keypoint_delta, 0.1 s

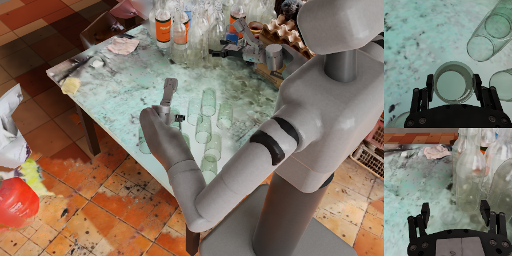R 117 980 1247, -76 28 59, 62 2 79, 70. L -54 1072 958, 11 71 69, 99 -2 -14, 54. Camera 1176, 1 76 64, 100 -2 0

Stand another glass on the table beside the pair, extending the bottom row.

L500491507499500496522498502
